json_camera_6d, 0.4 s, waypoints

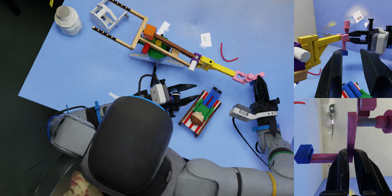R 301 -49 902, -12 -97 21, 4 -21 -98, 8. L 122 -17 870, 96 -26 -11, 24 95 -21, 22. Camera 1008, 0 -22 -98
{"right": {"position": [0.301, -0.049, 0.902], "rotation": [-0.993, 0.106, -0.060, 0.036, -0.214, -0.976], "gripper": 0.008}, "left": {"position": [0.122, -0.017, 0.870], "rotation": [-0.163, -0.172, -0.971, 0.237, 0.949, -0.208], "gripper": 0.022}}

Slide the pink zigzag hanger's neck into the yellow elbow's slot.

{"right": {"position": [0.296, -0.052, 0.902], "rotation": [-0.993, 0.107, -0.058, 0.033, -0.214, -0.976], "gripper": 0.000}, "left": {"position": [0.122, -0.017, 0.870], "rotation": [-0.164, -0.172, -0.971, 0.237, 0.949, -0.208], "gripper": 0.022}}
